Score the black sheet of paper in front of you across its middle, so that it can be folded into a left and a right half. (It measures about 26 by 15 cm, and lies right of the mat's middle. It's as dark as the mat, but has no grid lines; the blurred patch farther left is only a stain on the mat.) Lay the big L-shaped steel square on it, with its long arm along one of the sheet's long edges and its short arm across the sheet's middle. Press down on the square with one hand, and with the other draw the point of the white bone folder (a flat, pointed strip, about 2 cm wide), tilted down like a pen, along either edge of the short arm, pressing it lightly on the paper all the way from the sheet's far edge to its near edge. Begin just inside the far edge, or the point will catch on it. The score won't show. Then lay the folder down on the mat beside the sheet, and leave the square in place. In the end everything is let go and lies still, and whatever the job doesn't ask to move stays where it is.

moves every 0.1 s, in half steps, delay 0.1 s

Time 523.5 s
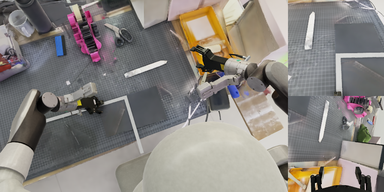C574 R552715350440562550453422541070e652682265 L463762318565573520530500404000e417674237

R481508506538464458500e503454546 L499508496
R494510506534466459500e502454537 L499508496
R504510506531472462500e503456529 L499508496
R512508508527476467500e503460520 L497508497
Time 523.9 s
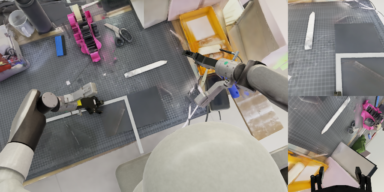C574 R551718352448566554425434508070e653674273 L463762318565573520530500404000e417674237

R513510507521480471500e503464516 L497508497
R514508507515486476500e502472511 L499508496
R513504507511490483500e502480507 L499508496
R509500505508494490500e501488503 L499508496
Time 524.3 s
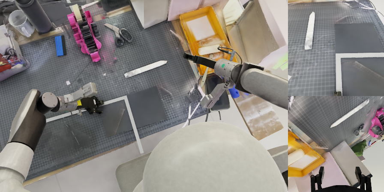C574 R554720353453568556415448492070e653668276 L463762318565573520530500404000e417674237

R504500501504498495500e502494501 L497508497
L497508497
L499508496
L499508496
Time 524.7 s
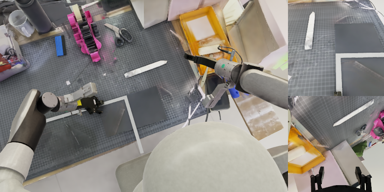C574 R554720353454568557414450490070e653667276 L463762318565573520530500404000e417674237

L499508496
L498508495
L497508497
L499508496
L499508496
R499500504499498502500e500498500 L499508496
R493502513501496504500e497506503 L497508497
R489506526504494506500e493518508 L497508497
R476510536506488508500e487530512 L499508496
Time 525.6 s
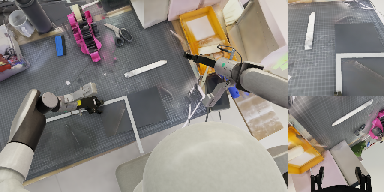C574 R553720356451566556415448487070e652669277 L463762318565573520530500404000e417674237

R466514541505482510500e480538520 L499508496
R455518541504478512500e475542529 L498508495
R443524535502474511500e466542537 L498508495
R432530529501468509500e457538548 L499508496
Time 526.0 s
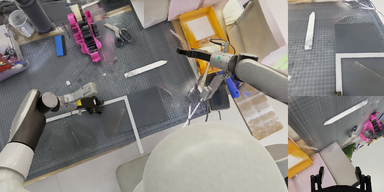C574 R544725362438561548423443472070e647676283 L463762318565573520530500404000e417674237

R423534519501464504500e447532558 L499508496
R420538510498460499500e441522564 L499508496
R420538499497456497500e435510568 L498508495
R431536497496456492500e430498571 L498508495
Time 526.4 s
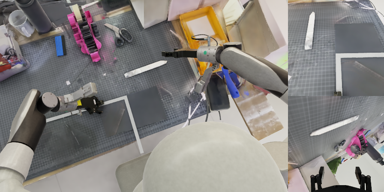C574 R528734363426562527434443451070e636680294 L463762318565573520530500404000e417674237

R446532496495456485500e428484570 L499508496
R462526499495460479500e427470567 L499508496
R480516508496466475500e429458562 L499508496
R498506516497472473500e434452553 L498508495
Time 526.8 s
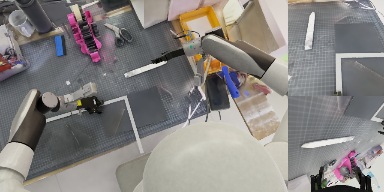C574 R521742361432573502443448436070e623676307 L463762318565573520530500404000e417674237

R511494527497478473500e440450544 L498508495
R517486529499484474500e447450534 L499508496
R519482530501492479500e459456526 L499508496
R517482525501496485500e471466515 L499508496
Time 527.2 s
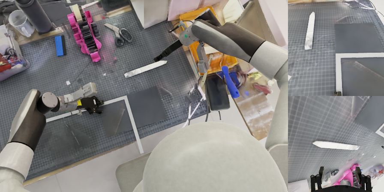C574 R525741365446584493443458430070e613667314 L463762318565573520530500404000e417674237

R513486517501498490500e482480508 L498508495
R504492508e490492505 L498508495
L499508496
L499508496
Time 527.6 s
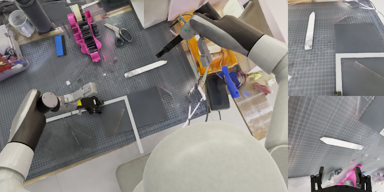C574 R526740368450586493442461429070e610664316 L463762318565573520530500404000e417674237

L499508496
L498508495
L498508495
L499508496
L499508496
L498508495
R491508497501494498500e488500504 L498508495
R469530491508480494500e462498512 L499508496
R442556483519462488500e430494517 L499508496
R428572470526442480500e401488520 L498508495
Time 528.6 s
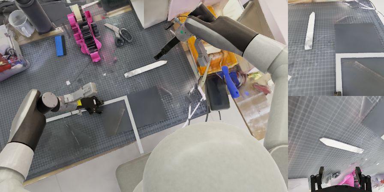C574 R521746366455589492451468419070e602663317 L463762318565573520530501404000e417674237

R427574461530424475500e382484515 L498508495
R444566461530412468500e375480506 L499508496
R467552469530410464500e377478494 L499508496
R485534482527418461500e390476486 L498508495
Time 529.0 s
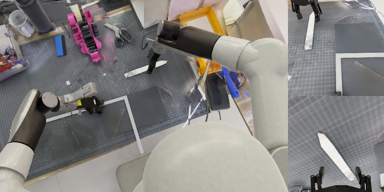C574 R510760359481598493504494400070e580660319 L463762318565573520530501404000e417674237

R500516494519434464500e412482483 L498508495
R502504501513460477500e445488487 L499508496
R501500504505486491500e479494494 L499508496
L498508495
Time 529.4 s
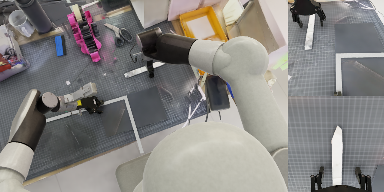C574 R511762358500600499534499406070e567657317 L463762318565573520530501404000e417674237

L498508495
L499508496
L499508496
L498508495
L498508495
L499508496
L499508496
R500502500500500500467 L498508495
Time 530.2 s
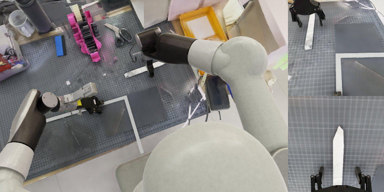C574 R511762358500600499534500406070e567657316 L463762318565573520530501404000e417674237

R499502504500500500467 L498508495
R498502506500500500478 L499508496
R498504506501500498494 L499508496
R499504504 L498508495
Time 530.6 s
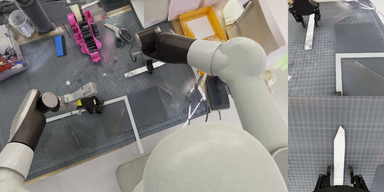C574 R510762359500600499534499406038e566658316 L463762318565573520530501404000e417674237

R500506500 L498508495
R500506500 L499508496
R499506502 L499508496
R499504502 L498508495
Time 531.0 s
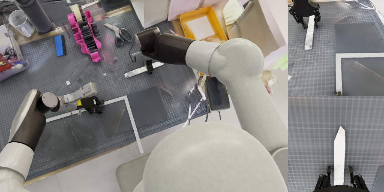C574 R510763359500600499534499406038e565659316 L463762318565573520530501404000e417674237

R502504501 L498508495
R502504501 L498508495
R501506503 L499508496
R499506502 L499508496
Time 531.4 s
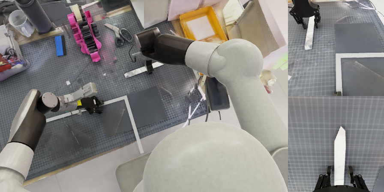C574 R510764359500600499534499406038e565659316 L463762318565573520530501404000e417674237

R500506500 L498508495
R500506500 L498508495
R499506502 L498508495
R500500500 L499508496
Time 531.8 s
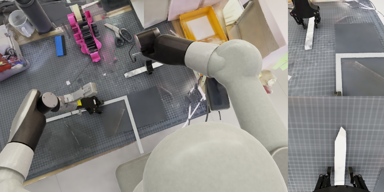C574 R510765359500600499534499406037e564660316 L463762318565573520530501404000e417674237

R500500500 L499508496
L498508495
L498508495
R500502500500500500494 L498508495
R500506500500500500494 L499508496
R500504500500500500465 L499508496
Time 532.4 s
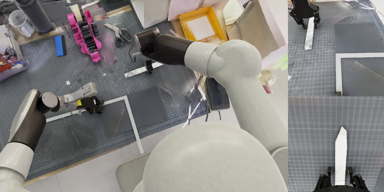C574 R510765360500600500534500406033e564660316 L463762318565573520530501404000e417674237

R501504498500500500468 L498508495
R500502500500500500479 L498508495
R500502500500500500479 L498508495
R501502498500500500479 L499508496
R501488498 L499508496
R500474500 L498508495
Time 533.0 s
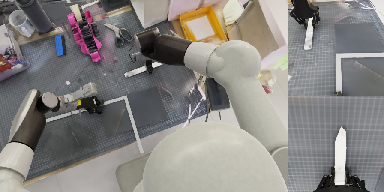C574 R510765359501600499535499406022e565659316 L463762318565573520530501404000e417674237

R487462483492490510490 L498508495
R474460465485478518490 L498508495
R471460458482474521490 L499508496
R471460458482476521490 L499508496
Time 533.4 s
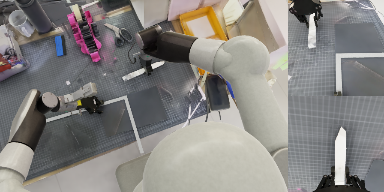C574 R506758352492599490547495412022e569656317 L463762318565573520530501404000e417674237

R471460458482476521490 L498508495
R469460457484474522490 L498508495
R469460457484474522490 L498508495
R469460455481476523490 L499508496
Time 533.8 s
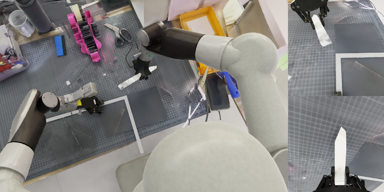C574 R500751342481595474564492424022e572654318 L463762318565573520530501404000e417674237

R471460458481476523490 L499508496
R472462458482476521490e490496499 L498508495
R482478479490486511490e488494498 L498508495
R496494501 L498508495
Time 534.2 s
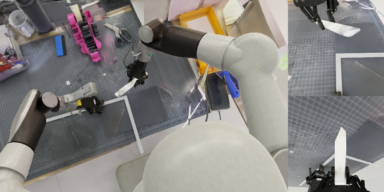C574 R495744334474587459576493436022e572654318 L463762318565573520530501404000e417674237

R499498504 L499508496
L499508496
L498508495
L498508495
L498508495
L499508496
R479504471495494507490e490502499 L499508496
R440512406485478518490e461508490 L498508495
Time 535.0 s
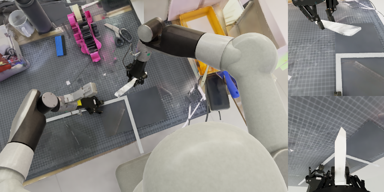C574 R493744333472587458577494437022e569654317 L463762318565573520530501404000e417674237

R419520354478466526490e438514482 L498508495
R436520371480470520490e443514482 L498508495
R477514441492486506490e472508490 L499508496
R497508490 L499508496
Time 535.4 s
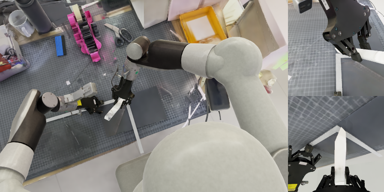C574 R481746310470576443588499453022e562656315 L463762318565573520530501404000e417674237

L498508495
L498508495
L498508495
L498508495
L499508496
L499508496
L498508495
R498500499 L498508495
R499502497 L498508495
R497502497 L498508495
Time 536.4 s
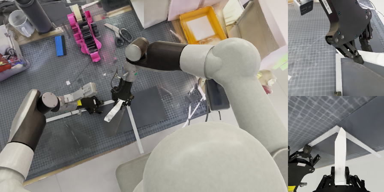C574 R481747311470577443588499452022e562657315 L463762318565573520530501404000e417674237

R498504495e513516505 L499508496
R499504496e515520505 L499508496
R498500495 L498508495
R501502498 L498508495
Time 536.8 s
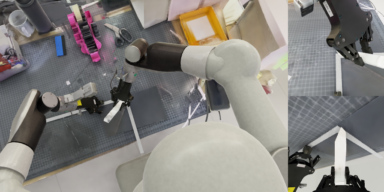C574 R481748310470577443588499452022e563659315 L463762318565573520530501404000e417674237

R501502498 L498508495
R500504500 L498508495
L499508496
R501504498 L499508496
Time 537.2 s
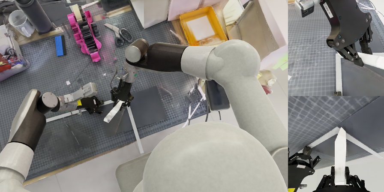C574 R481748311470577444588499452022e563659315 L463762318565573520530501404000e417674237

R501504496 L498508495
R501504498 L498508495
L498508495
R500500500 L498508495
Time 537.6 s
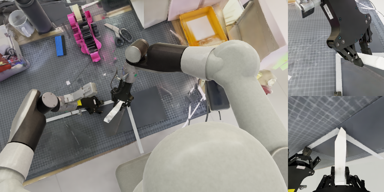C574 R481749310470577443588499452022e563660315 L463762318565573520530501404000e417674237

L498508495
L499508496
L499508496
R500502500 L498508495
R500506500 L498508495
R500506500 L498508495
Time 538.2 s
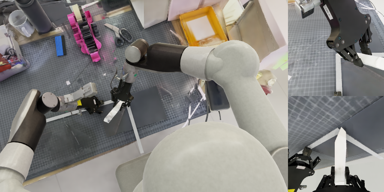C574 R481749310470577443588499452022e563660315 L463762318565573520530501404000e417674237

R500504500 L498508495
L498508495
L499508496
L499508496
L498508495
L498508495
L498508495
L498508495
R503502499 L498508495
R502502494497502501490 L499508496
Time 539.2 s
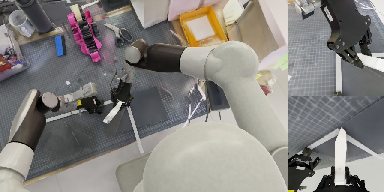C574 R480749310470577443588499452022e563660315 L463762318565573520530501404000e417674237

R505500485 L499508496
R506500477495500502490 L498508495
R507498475 L498508495
R506498477 L498508495
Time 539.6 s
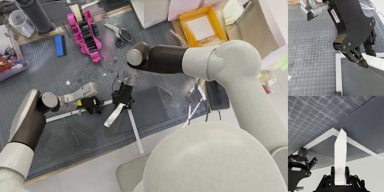C574 R482750307469575442588499452022e565660316 L463762318565573520530501404000e417674237

R506496477 L498508495
R506496477497500501490 L498508495
R506496477e521502506 L498508495
R506496477497500501490e521504506 L499508496
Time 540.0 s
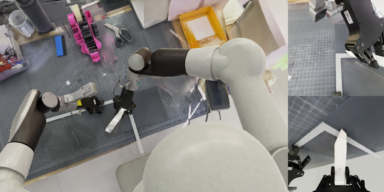C574 R484751302469575441588498452022e567659317 L463762318565573520530501404000e417674237

R503494474494500504490 L499508496
R503496474 L498508495
R504496476 L498508495
R505494474 L498508495
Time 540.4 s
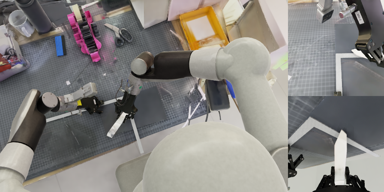C574 R485751297468573439588499452022e570659317 L463762318565573520530501404000e417674237

R504494478497500501490 L498508495
R506496477 L498508495
R506498477497502503490 L498508495
R506496477 L499508496
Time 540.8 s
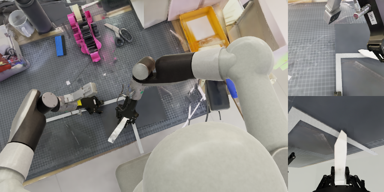C574 R486750292467572438588499452022e572659318 L463762318565573520530501404000e417674237

R508496477 L499508496
R506496477 L498508495
R506496477497500501490 L498508495
R506496477 L498508495
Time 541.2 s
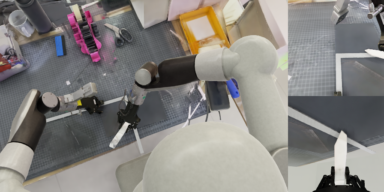C574 R487750288467571438588499452022e574658318 L463762318565573520530501404000e417674237

R506498477 L498508495
R506498477497498501490 L498508495
R506496477 L498508495
R506496477497500503490 L498508495
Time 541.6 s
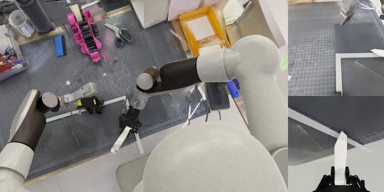C574 R488751283467570437588499452022e576658319 L463762318565573520530501404000e417674237

R507496475 L498508495
R506498477 L499508496
R507498475 L499508496
R506498477497500501490 L498508495
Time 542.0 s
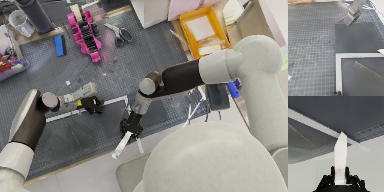C574 R490751278466569436588499452022e577658319 L463762318565573520530501404000e417674237

R506496477 L498508495
R507496475 L498508495
R507498475497500501490 L498508495
R506498477 L498508495
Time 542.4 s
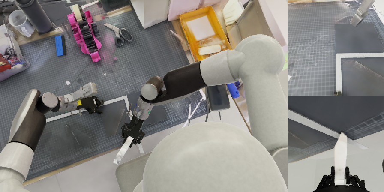C574 R491751274465568435588499452022e578657319 L463762318565573520530501404000e417674237

R503488486501504498490 L498508495
R502478494504508495490 L498508495
R503464522510518489490 L498508495
R506456543514526484490 L498508495
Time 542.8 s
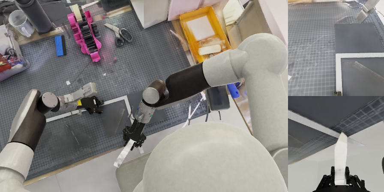C574 R493749273465572440584495445022e581653319 L463762318565573520530501404000e417674237

R510448561519528483490e539442499 L499508496
R514446569519528483490 L499508496
R513442575516530485490 L498508495
R515440582519530483490 L498508495
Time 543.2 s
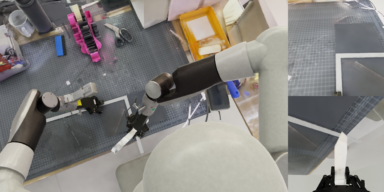C574 R496740287465583457569492428022e587644319 L463762318565573520530501404000e417674237

R506460549512516491490 L498508495
R497480514 L498508495
R497494497 L498508495
R497494497 L498508495
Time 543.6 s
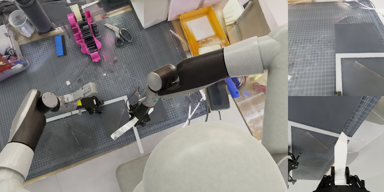C574 R497736293466587464563493423022e589638318 L463762318565573520530501404000e417674237

R499494497 L498508495
R498494499 L498508495
R496494499 L498508495
R498496499 L498508495
L498508495
L498508495
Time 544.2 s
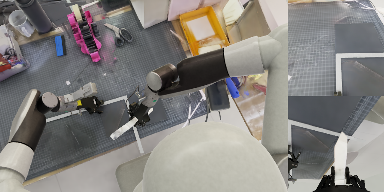C574 R497735293466587464563493423022e589639318 L463762318565573520530501404000e417674237

L498508495
R498506512503502499490e497504501 L499508496
R498526546504510495490e492512504 L498508495
R501552592508518490490e485524505 L498508495
R514574628512524485490e480536508 L498508495
R528586646513528481490e478544507 L498508495
